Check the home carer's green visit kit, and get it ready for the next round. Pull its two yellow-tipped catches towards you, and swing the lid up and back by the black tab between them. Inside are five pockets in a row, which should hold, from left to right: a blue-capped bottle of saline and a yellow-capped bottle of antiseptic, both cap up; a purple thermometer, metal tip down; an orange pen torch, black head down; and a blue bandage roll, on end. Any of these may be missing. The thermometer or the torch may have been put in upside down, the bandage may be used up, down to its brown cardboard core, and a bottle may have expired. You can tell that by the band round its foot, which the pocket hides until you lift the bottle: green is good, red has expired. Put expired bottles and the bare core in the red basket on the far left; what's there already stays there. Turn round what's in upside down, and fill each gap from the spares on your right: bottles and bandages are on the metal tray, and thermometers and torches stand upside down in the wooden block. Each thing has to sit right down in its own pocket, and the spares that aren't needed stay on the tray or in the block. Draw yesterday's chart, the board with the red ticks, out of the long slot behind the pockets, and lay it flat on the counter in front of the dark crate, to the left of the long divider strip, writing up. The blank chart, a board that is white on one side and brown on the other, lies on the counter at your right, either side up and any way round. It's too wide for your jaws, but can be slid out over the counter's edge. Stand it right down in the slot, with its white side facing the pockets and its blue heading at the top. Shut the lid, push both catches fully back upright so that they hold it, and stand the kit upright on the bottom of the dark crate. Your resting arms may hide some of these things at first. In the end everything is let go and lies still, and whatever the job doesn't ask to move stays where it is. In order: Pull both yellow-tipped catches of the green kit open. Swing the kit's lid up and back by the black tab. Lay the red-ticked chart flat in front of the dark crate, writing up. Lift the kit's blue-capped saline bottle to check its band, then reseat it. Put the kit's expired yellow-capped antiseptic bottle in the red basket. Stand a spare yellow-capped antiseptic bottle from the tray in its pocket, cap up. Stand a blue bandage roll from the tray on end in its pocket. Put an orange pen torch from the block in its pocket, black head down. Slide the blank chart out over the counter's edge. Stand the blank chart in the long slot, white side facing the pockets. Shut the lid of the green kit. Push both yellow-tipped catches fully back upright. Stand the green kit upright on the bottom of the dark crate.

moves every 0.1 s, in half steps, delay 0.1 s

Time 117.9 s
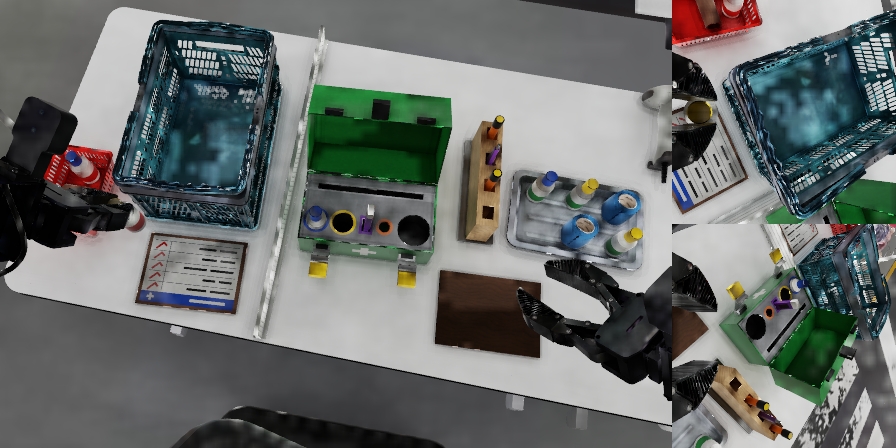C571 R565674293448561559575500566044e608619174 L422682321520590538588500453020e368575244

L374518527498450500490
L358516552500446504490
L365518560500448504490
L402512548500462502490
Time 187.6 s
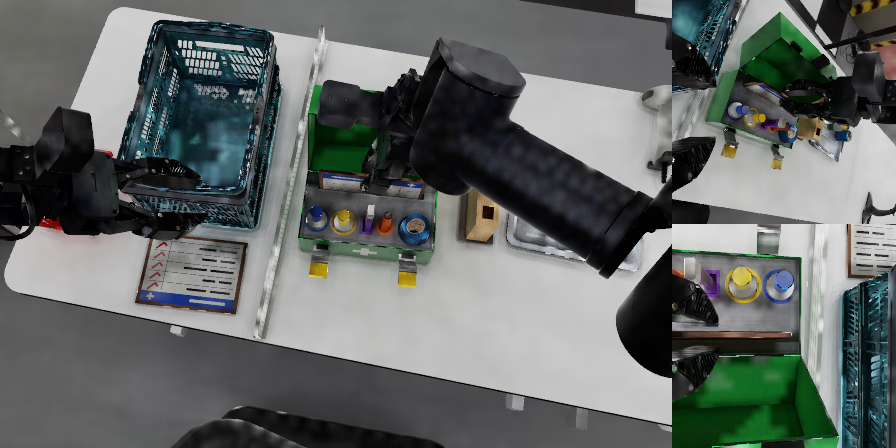C571 R513699340473596504512499599020e572610273 L458665317573565520526501403044e367583242

hold
hold
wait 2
R500476500
R502452500
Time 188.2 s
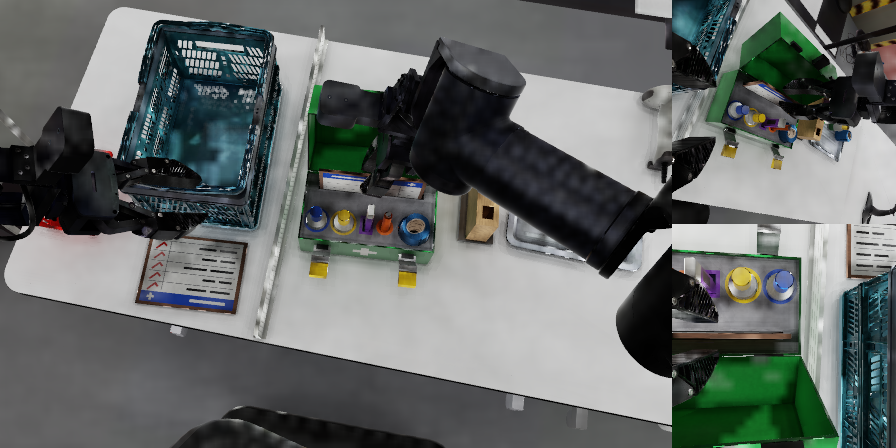C571 R513699340474596503511500599024e572609273 L458665317573565520526501403044e367583242

R499410506502506502500
R499384510502510502500
R497404526506538503476
R500438538509566505476
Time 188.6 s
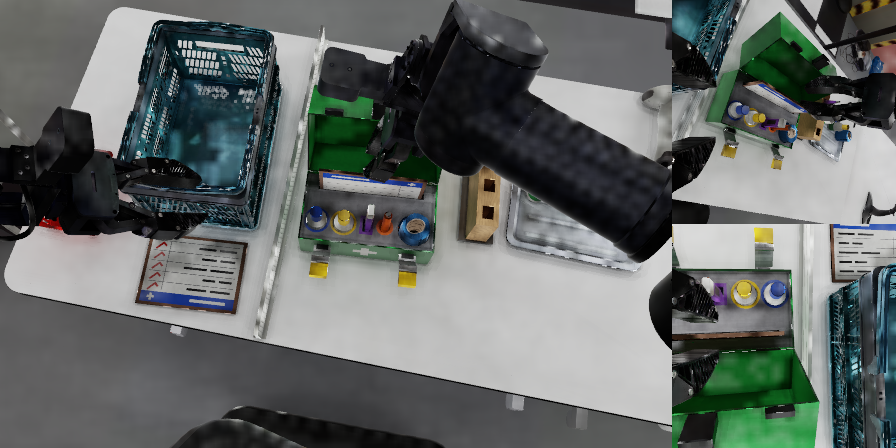C571 R515682342474596507521498598020e575604274 L458665317573565520526501403044e367583242

R495464533505580510484
R489470533507584511500
R489474533505586514500
R504470540505596512500
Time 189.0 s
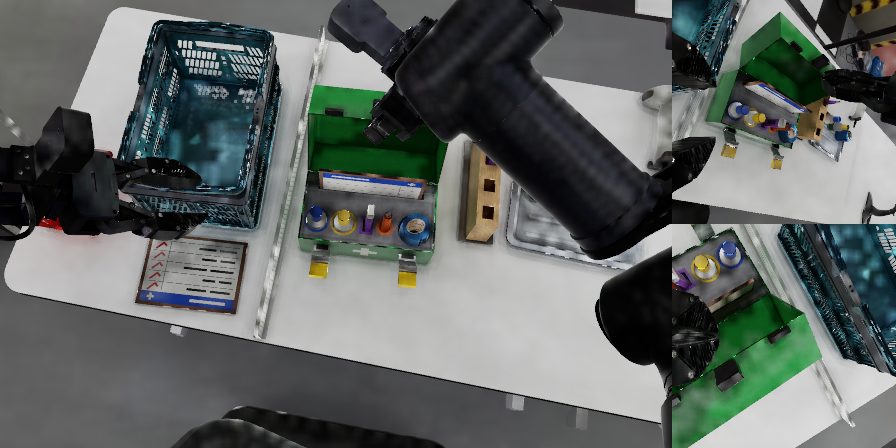C571 R514675350479594526566494575000e569609274 L458665317573565520526501403044e367583242

R509468549507612511500e429538493
R509466551505626514500e436544486
R516482557504634516500e446538487
R530500563500642516500e455524492
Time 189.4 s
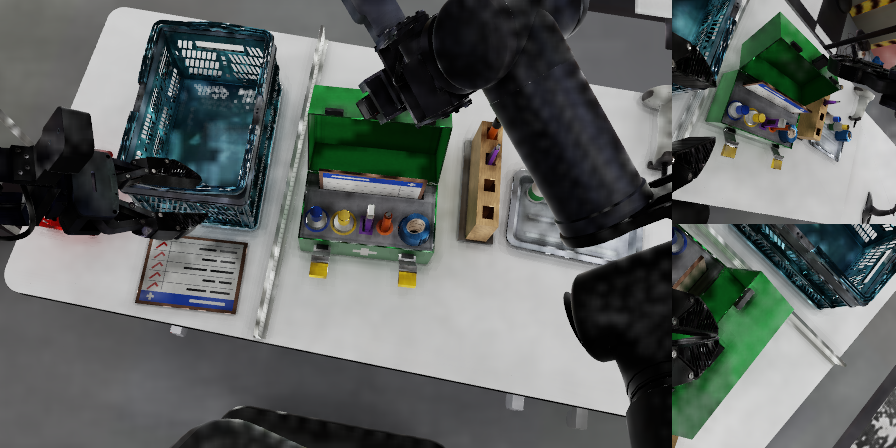C571 R513671359485590541588493547000e563610274 L458665317573565520526501403044e367583242

R543530550491622513500e462506500
R549558531483592508500e469488509
R532562501488544501500
R511534491502510496500
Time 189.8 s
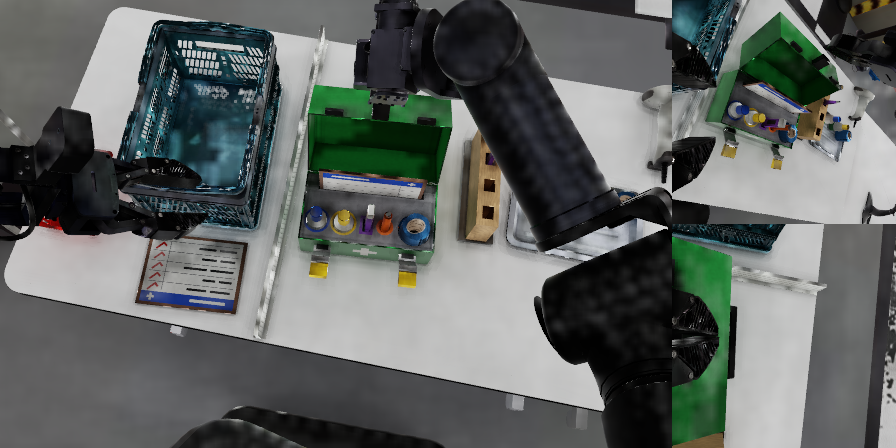C571 R517676368504590543600501490000e559613274 L458665317573565520526501403044e367583242

R492502461510500499500
R494484434514500497500e565566449
R484484419516498500500e571564441
R484492415518494498500
